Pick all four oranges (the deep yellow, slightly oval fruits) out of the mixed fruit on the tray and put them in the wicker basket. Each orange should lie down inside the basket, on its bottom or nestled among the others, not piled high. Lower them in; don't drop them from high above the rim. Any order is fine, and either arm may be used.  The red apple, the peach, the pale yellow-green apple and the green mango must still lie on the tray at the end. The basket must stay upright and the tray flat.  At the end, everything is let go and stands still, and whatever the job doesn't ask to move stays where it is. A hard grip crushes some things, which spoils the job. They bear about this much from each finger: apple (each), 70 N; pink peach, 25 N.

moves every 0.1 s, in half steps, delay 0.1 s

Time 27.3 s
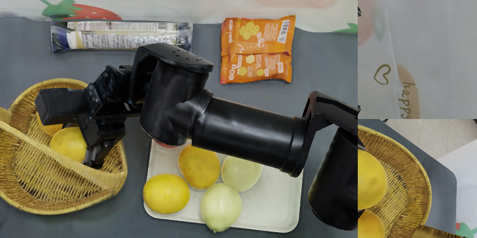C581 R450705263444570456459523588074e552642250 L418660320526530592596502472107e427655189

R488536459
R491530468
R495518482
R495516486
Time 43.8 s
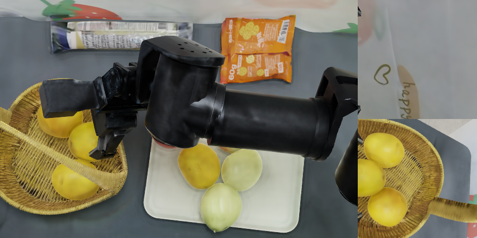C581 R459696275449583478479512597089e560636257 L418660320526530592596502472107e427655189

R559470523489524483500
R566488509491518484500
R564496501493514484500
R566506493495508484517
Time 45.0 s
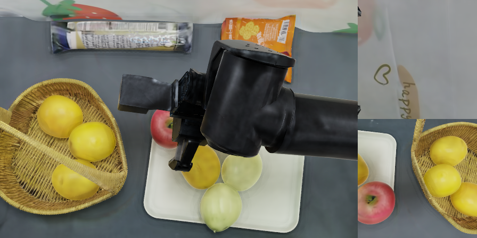C581 R498699270473595483508520598107e578634254 L418660320526530592596502472107e427655189

R530504491508510492500
R531506483512512491500
R539506486514514491500
R526504495508508494500
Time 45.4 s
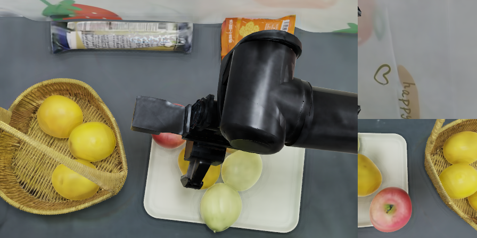C581 R504701265477597490516514598107e583633254 L418660320526530592596502472107e427655189

R514502491506506496500
R511500486508506496500e506500496
R513504487506506496500
R511504488506506496500
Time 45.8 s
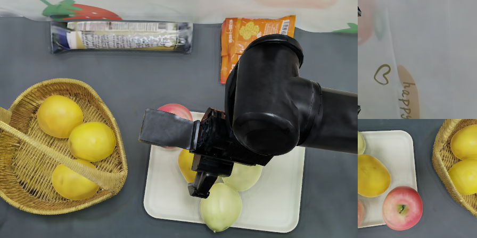C581 R508701263480598497521507598107e585633253 L418660320526530592596502472107e427655189

R507502486506504496500
R509502488504504496500e508490504
R509502488504504496500e512486509
R512502497506504496500
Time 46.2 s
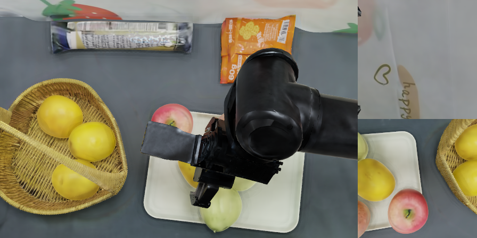C581 R509701259482598502524503597107e586633252 L418660320526530592596502472107e427655189

R506502498
hold
hold
hold
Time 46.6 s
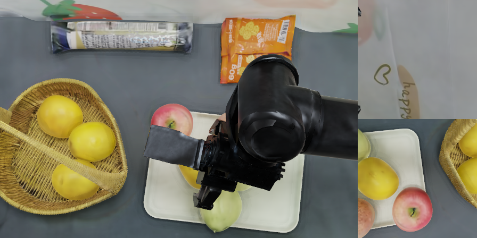C581 R511702259484599504525501597107e587633252 L418660320526530592596502472107e427655189

R496522502500498500500
R492544502
R490552496500496500500
R488552497500494500500e493484522
R490548498e491480526
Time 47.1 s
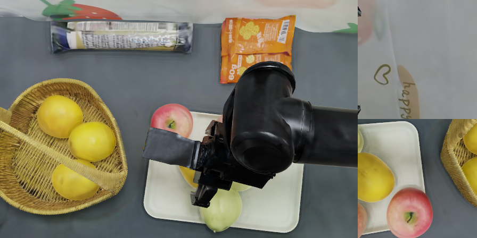C581 R509710259483598503523501597107e586633252 L418660320526530592596502472107e427655189

R498540510504496498500
R496532506
R494526502
R494520502
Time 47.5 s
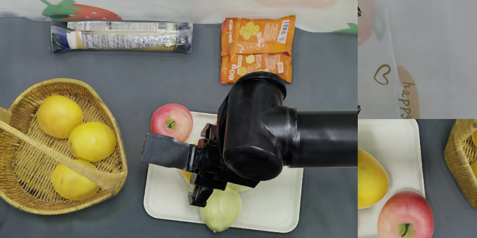C581 R508718260483598504521499598107e584631255 L418660320526530592596502472107e427655189

R494518500
R494516500e492494510
R496514498e491494512
R498512506
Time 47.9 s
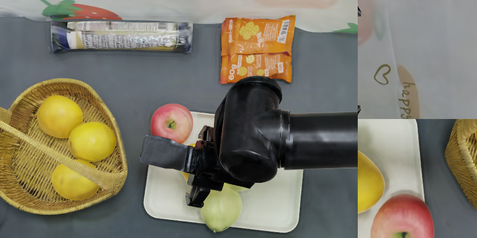C581 R507722259483598504521500598107e583632255 L418660320526530592596502472107e427655189

R496510506
R496502502500500500460
R498496502500500500460
R498494502500500500460
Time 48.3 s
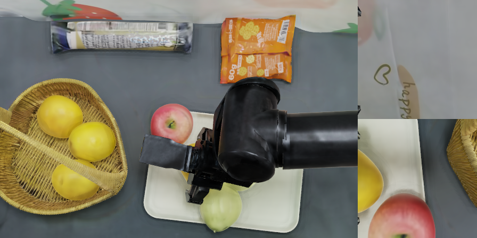C581 R507723260483599504521500598092e582631256 L418660320526530592596502472107e427655189

R496496502500500502460
R496498502500500502460
R496498502500500500460
R496498502500500500460
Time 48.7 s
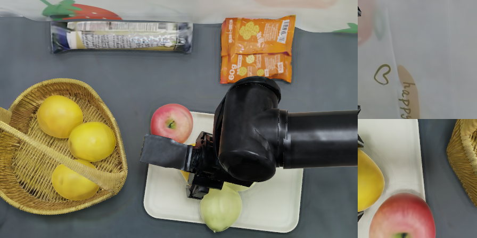C581 R507723260483599504521500598083e582631256 L418660320526530592596502472107e427655189

R496498502
hold
hold
hold
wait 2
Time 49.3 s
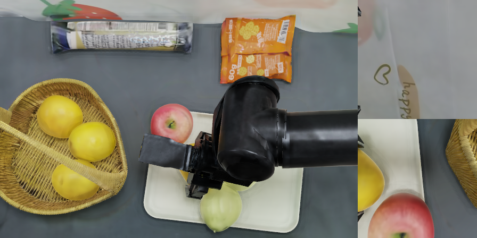C581 R507723260483599504521500598082e582631256 L418660320526530592596502472107e427655189

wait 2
R498464504
R494430506
R479416521500496510490
R471422527499494518490
R462430534493494524490
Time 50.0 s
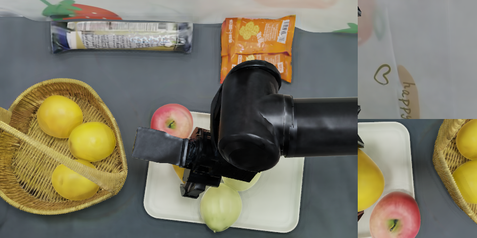C581 R503710261479598501519503598082e583628258 L418660320526530592596502472107e427655189

R454438536487492527490
R454450546491492528490
R454462546493494528490
R479484527495498514490
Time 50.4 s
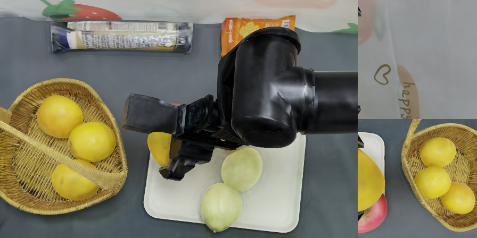C581 R492698267459591491511515598082e586620263 L418660320526530592596502472107e427655189

R479488527499498514490
R458484532499494524490
R452484540501496528490
R452488536503496526490
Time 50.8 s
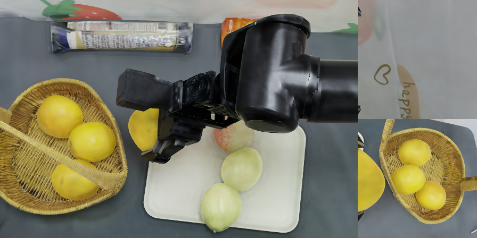C581 R484694274445583488505518598082e587619263 L418660320526530592596502472107e427655189

R447494526507494528490
R441496517507494528490
R440500507505494528490
R438498505507494530490e479544477
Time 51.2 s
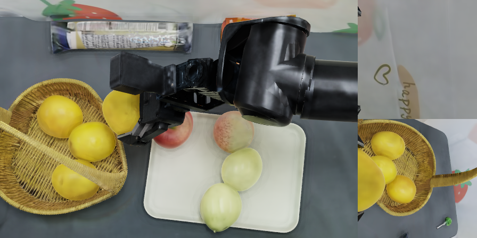C581 R471691280429569489498513599082e585622262 L418660320526530592596502472107e427655189

R436502493507494528490e475548473
R435502487507494530490
R433504481507492528490
R437508479505494526490
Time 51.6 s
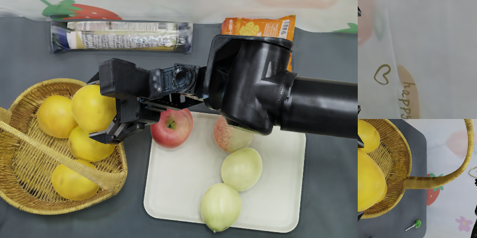C581 R458690281416553490491504599082e579630258 L418660320526530592596502472107e427655189

R441508471503494522490
R453512470503494518490
R463510474503494514490
R481508483500496506490
